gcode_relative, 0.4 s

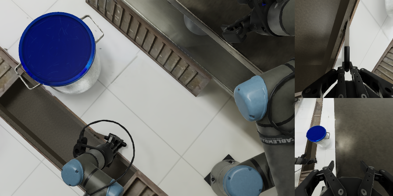R 377 -433 568, 48 -2 -88, -1 -100 2, 87. L 387 11 30, -2 -51 -86, 47 -76 45, 19. Camera 282 -38 1436, 11 -11 -99, -69 -73 0

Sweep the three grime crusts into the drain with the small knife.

T2 G91 G1 X-1.7 Y5.0 Z4.9 A-0.2 B0.2 C-1.3 S0.2
